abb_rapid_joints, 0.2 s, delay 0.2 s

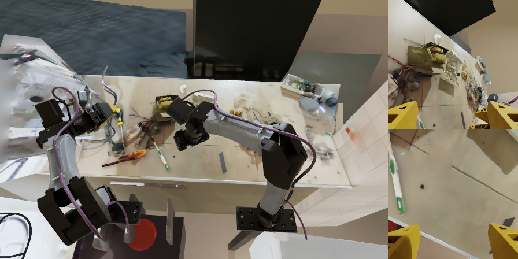R joints 53 99 80 -56 7 22, 242 8 132, 25 12 -96, 49 -87 2, 59. L joints 34 59 44 -32 63 -16, 280 292 241, 76 -56 -33, -8 -59 81, 60. Camera -193 -21 877, 55 2 -84, 5 -100 1
T_ROB_R: MoveAbsJ [52.9,99.5,79.9,-55.6,7.4,22.4], vmax, fine, tool0;
T_ROB_R: g_MoveTo 59.5;
T_ROB_L: MoveAbsJ [34.0,58.8,44.2,-31.8,62.5,-15.7], vmax, fine, tool0;
T_ROB_L: g_MoveTo 59.7;

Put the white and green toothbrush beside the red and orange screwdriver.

T_ROB_R: MoveAbsJ [52.3,97.0,79.9,-57.9,7.3,22.5], vmax, fine, tool0;
T_ROB_R: g_MoveTo 59.8;
